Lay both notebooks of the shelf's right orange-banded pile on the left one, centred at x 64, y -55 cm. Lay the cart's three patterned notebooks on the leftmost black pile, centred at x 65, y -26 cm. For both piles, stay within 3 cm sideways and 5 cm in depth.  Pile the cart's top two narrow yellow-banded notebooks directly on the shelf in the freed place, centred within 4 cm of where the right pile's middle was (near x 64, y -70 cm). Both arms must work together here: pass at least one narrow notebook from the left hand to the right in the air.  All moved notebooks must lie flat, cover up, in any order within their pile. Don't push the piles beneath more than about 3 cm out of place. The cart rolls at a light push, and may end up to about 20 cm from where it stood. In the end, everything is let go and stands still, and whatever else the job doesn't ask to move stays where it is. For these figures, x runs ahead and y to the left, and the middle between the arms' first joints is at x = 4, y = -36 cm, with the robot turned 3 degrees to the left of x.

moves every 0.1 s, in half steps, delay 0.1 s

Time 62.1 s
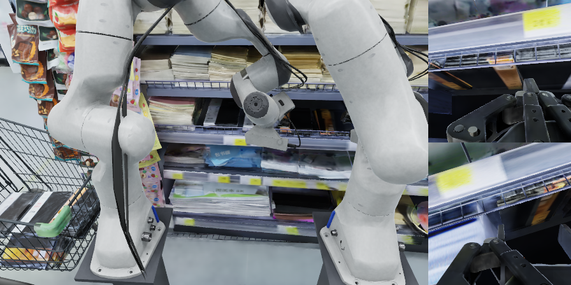C537 R618659484498565576406473521064e548528409 L548660490528564571407500537000e462527426

R504496515505488493500e521494513
R498498514502490496500e523490507
R494496513504492498500
R492496513504492500500
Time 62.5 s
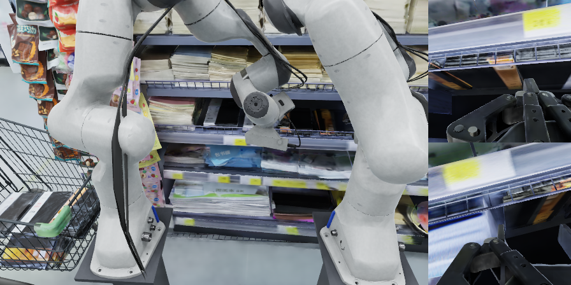C537 R620660484499564576404477518064e547529411 L548660490528564571407500537000e462527426

R490496513504492500500
R490494513504492500500
R493494511504494502500
R493496507
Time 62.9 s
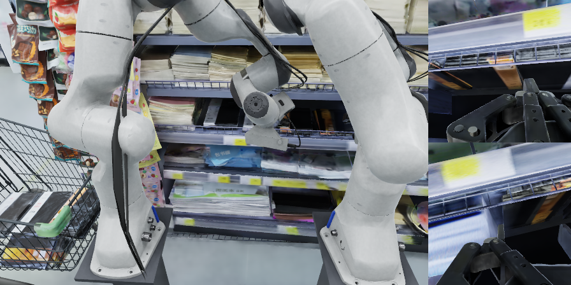C537 R620659485498564577404477516064e548529411 L548660490528564571407500537000e462527426

R494496503
R496498502
R496500500
hold
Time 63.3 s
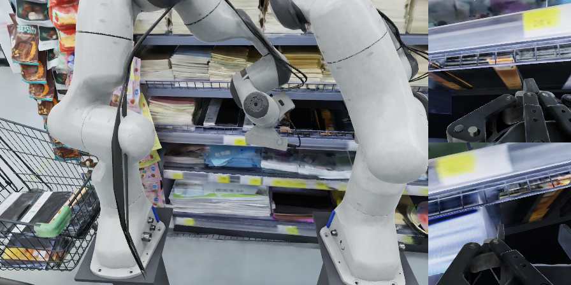C537 R619659486496563578404476514064e550528411 L548660490528564571407500537000e462527426

hold
hold
hold
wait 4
R522494482 L530500498502500500520
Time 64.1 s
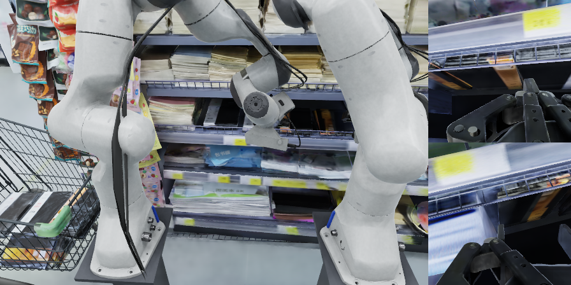C537 R619659486495562578404475514064e552527411 L548660490528564571407500537000e462528426

R542484471 L559500495504502500520
R563476459 L586502492506502503517
R554474466 L573510495505500505508
R555472464e535480494 L577518497505500507520
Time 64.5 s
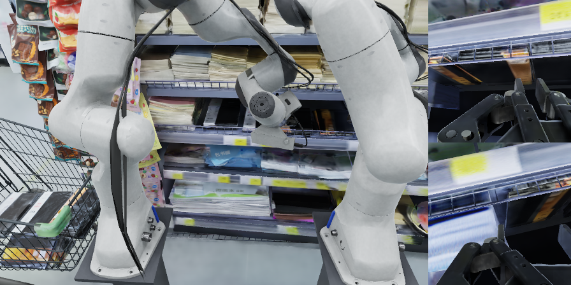C537 R624658483496564577404477514064e553527411 L555657488531562572408501539020e464528425

R553472462e537478490 L581524499507500509520
R557468458 L591524501507500509517
R544472469 L572524503505500509508
R546470469506502503500 L576524503505500509520
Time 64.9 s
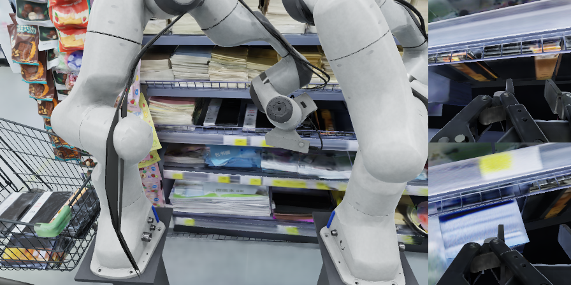C537 R633655477497565576404478515064e556525412 L566657486531560574408499540040e470532426

R546470467506500503500 L580524507505500509520
R555466462e550476488 L592522509507500509517
R544472471506500503500e546476487 L571522508505500509508
R548470471508500503500 L575526515503500508507
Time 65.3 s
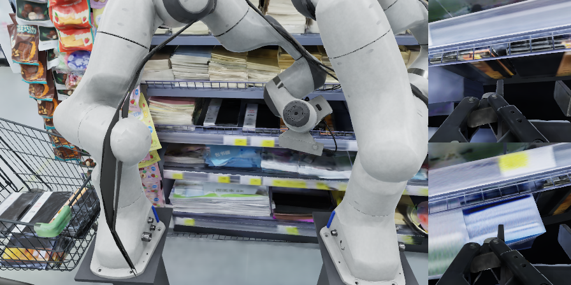C537 R641652471497566575404478515064e560524412 L578658486532557576409497541060e476538428

R550466472508500503500 L578528523503500508507
R560462469508500503500 L589528533505500509505
R549466482508500501500 L569526528503500508500
R531474496508500501500 L571532533503500508507
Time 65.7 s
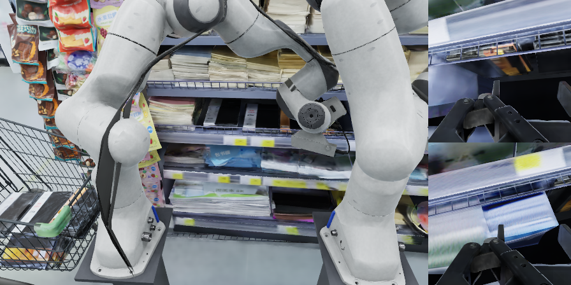C537 R648649465497565575404477516064e566522412 L589658487533555576410495543067e481544430

R513480508506498501500 L574534537503500508507
R503484512 L585532544503500508505
R503484512e512488485 L568530538503498506500
R503486512e514488484 L567536546501498506506
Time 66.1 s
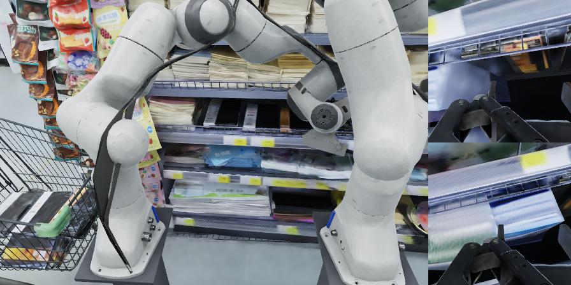C537 R650648464497565576404477515064e568521412 L600659490535554577411494545074e486552432

R501486510 L568540552501498508506
R499492508 L572540559503500508500
R498496504 L558538551501500508500
L548542550499498506500
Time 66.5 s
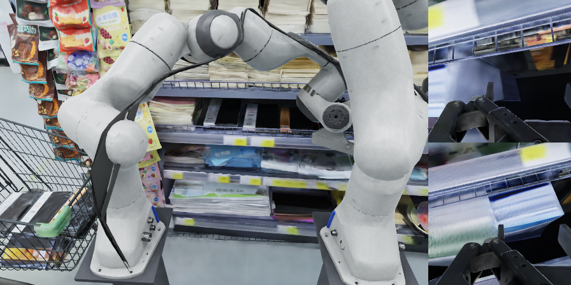C537 R651646465496563577404476514064e570520410 L609661496535552578411492545080e491561433

L539544549497498506500
L533540548497498506500
R500504498 L529538546495500505500
R500504496 L524534539495500505500
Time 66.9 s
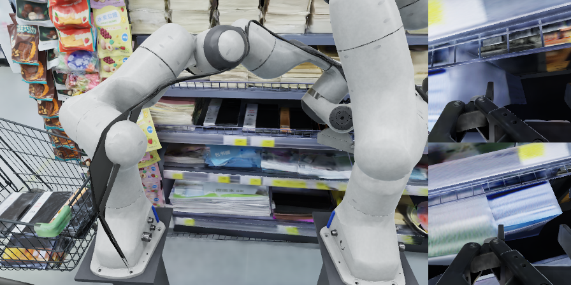C537 R650646466495563578404476514064e570519410 L614664501534552578411491545080e494570434

R502502498 L520532535
Re505496495 L517528530
Re507496493 L515528528
L515526528
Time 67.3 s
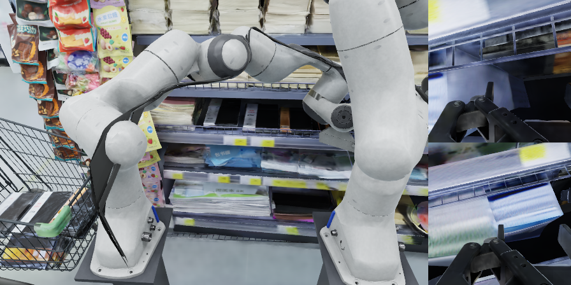C537 R651646465496563577404476514064e570519409 L617666504535552578411491545080e495575434

L513526528
L509524525
L504524521
L500522516
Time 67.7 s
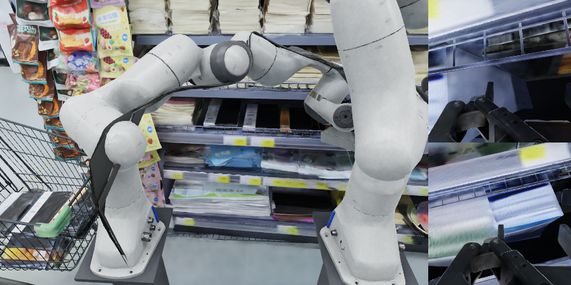C537 R651646465496564577404476515064e570519409 L619667505535552578411491545080e496578434

L498520514
L498518514
L496518514
L497516512
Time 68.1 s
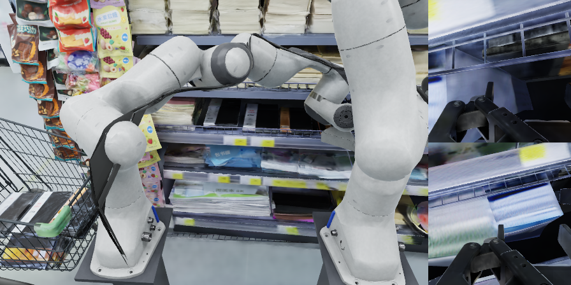C537 R651646465496563577404476514064e571519408 L620668506534552578411491545080e497580434

L497514508
L500508504
hold
hold
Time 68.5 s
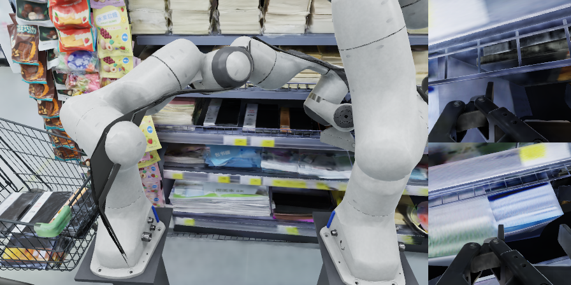C537 R651646465496563577404476514064e571519408 L619670508533554578411490545080e497582434

L500496498
hold
L496498500
L496500500
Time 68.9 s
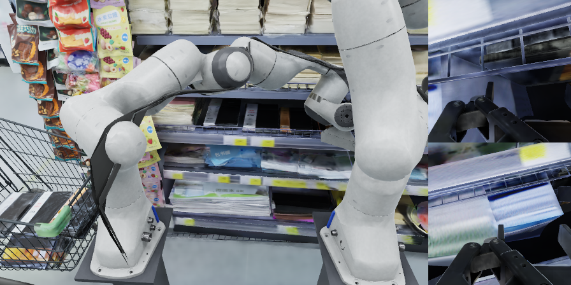C537 R651646465496563577404476514064e571519408 L620670508533554577411490545080e497583434

L496500500
L496500498
L496500498
L496500498
L506504501
L513508506
L513514506
L513520508
L511522507
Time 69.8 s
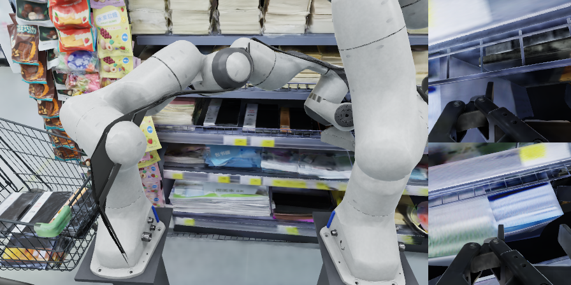C537 R651646465496563577404476514064e571519408 L620670508533554577411490545080e497584434

L511524505
L511516505
L512510503
L505508505502498498500
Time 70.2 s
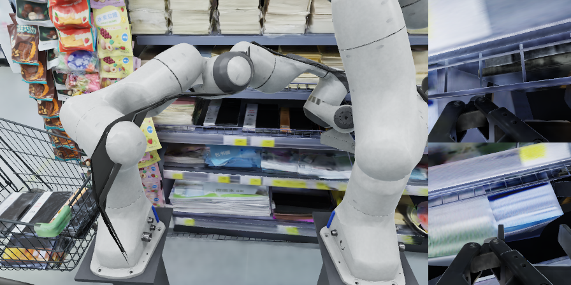C537 R651646465496563577404476514064e571519408 L620673508533555577411490545080e497586434

L498506504500496500500
L496506504
L489506505498492502500
L483506504498488502500
L479504504498488504500
